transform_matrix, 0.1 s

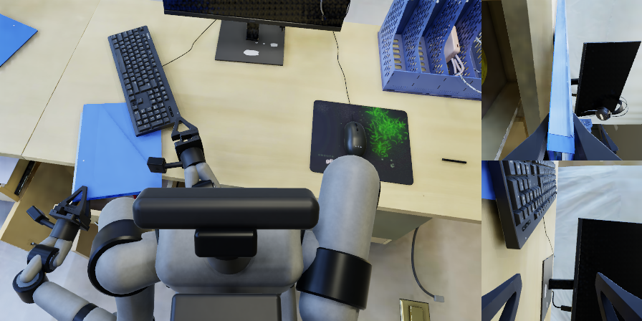R 379 136 94, 93 34 -12, 11 4 99, 65. L 235 399 10, 97 -24 0, 0 0 100, 16. Camera -113 -9 859, 46 -1 -89, -1 -100 1
right matrix: -0.341 0.109 0.934 0.379 0.940 0.037 0.339 0.136 0.002 0.993 -0.115 0.094; gripper: 0.065
left matrix: 0.239 0.004 0.971 0.235 0.971 -0.002 -0.239 0.399 0.001 1.000 -0.004 0.010; gripper: 0.016

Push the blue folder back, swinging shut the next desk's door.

right matrix: -0.342 0.110 0.933 0.379 0.940 0.037 0.340 0.136 0.003 0.993 -0.116 0.094; gripper: 0.066
left matrix: 0.239 0.002 0.971 0.237 0.971 0.005 -0.239 0.397 -0.006 1.000 -0.001 0.010; gripper: 0.000
